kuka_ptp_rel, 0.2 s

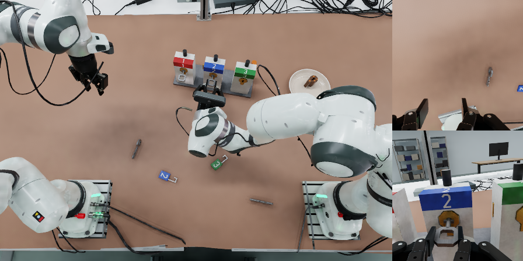R joints 61 39 6 -106 -97 105 151, 483 -19 132, 96 -17 -22, -20 -97 -10, 35. L joints -41 -11 25 -129 5 99 2, 380 426 266, -30 10 -95, -36 -93 1, 52. Camera -43 32 1043, 32 2 -95, 0 -100 -2

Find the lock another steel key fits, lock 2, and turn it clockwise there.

R: PTP_REL {A1 -0.18, A2 -0.41, A3 -0.02, A4 -0.91, A5 -1.20, A6 0.43, A7 5.28}
R: GRIP(0.1)
L: GRIP(52.2)
